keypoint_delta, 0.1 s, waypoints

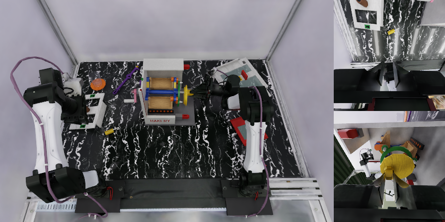R 112 834 607, -99 -2 17, -2 100 -1, 21. L -334 714 393, 9 93 36, 99 -11 2, 26. Camera 959, -1 86 52, 100 1 0

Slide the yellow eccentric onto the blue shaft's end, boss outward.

R484500502500521500500479500 L501499501495501500504500500
